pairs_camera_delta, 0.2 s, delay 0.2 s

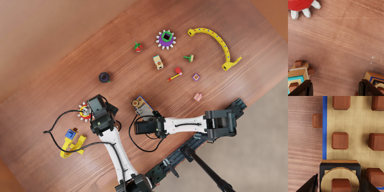R 26 115 1221, -18 -10 98, 75 -66 7, 39. L -169 74 1110, -11 -10 99, 52 -86 -3, 39. Camera 1273, 0 -9 -100

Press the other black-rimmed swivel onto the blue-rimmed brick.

R: position x=-13 y=-9 z=-46 rotation rx=+0.2 ry=-4.3 rz=+0.9 grip=-1 | L: position x=+2 y=+3 z=+5 rotation rx=-1.4 ry=+0.0 rz=+2.8 grip=-1
